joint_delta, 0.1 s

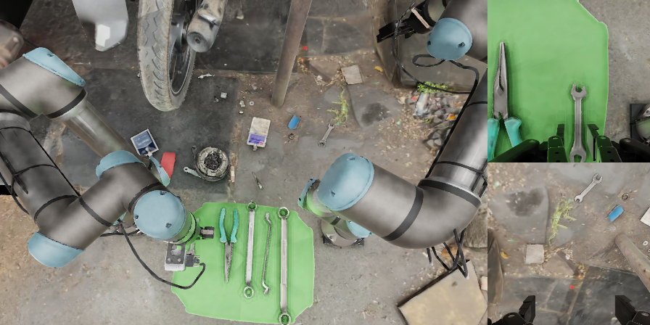R joints 61 -103 89 -95 -71 -41, 510 -452 458, 43 13 -90, -27 96 1, 88. L joints -41 -119 112 -84 -90 -131, -88 114 318, -1 0 -100, 0 100 0, 29. Camera -150 -22 1049, 36 1 -93, 4 -100 1

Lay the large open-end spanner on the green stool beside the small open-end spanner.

L578564448485502602499
